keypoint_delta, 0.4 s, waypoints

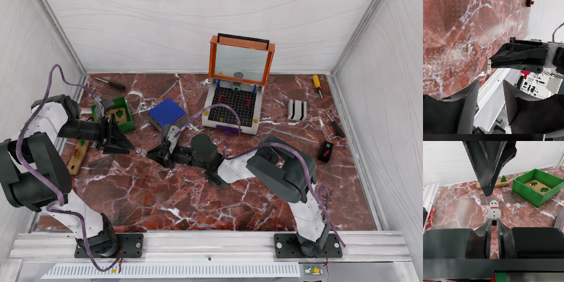R -189 724 379, -97 0 22, 22 4 97, 9. L -255 696 389, 83 53 17, 55 -83 -10, 38. Camera 857, 1 86 51, 100 -1 0

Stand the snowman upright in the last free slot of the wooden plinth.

R502499499502496504497494487 L500499500503497499498504500
